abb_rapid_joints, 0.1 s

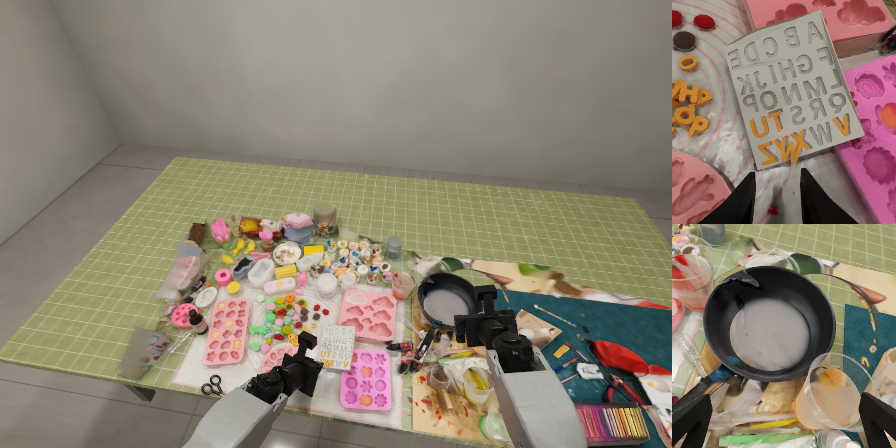R joints 7 -9 0 96 -1 -40 -1, 586 -299 201, 76 -9 -64, 0 -99 15, 89. L joints 5 29 -40 -79 33 20 5, 531 109 63, 58 -46 -68, -51 -85 14, 27. Torso joints -83. Base. Camera 155 59 952, 72 -1 -70, -1 -100 0
T_ROB_R: MoveAbsJ [6.6,-9.2,-0.3,96.3,-0.9,-40.1,-0.7], vmax, fine, tool0;
T_ROB_R: g_MoveTo 89.4;
T_ROB_L: MoveAbsJ [5.2,29.4,-39.5,-79.1,33.3,20.0,4.7], vmax, fine, tool0;
T_ROB_L: g_MoveTo 27.4;
Set_torso [-83.0];
Set_base [0.0,0.0,0.0];

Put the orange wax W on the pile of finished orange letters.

T_ROB_L: MoveAbsJ [7.2,30.5,-41.8,-76.9,31.2,17.5,10.2], vmax, fine, tool0;
T_ROB_L: g_MoveTo 27.8;
Set_base [0.0,0.1,0.0];
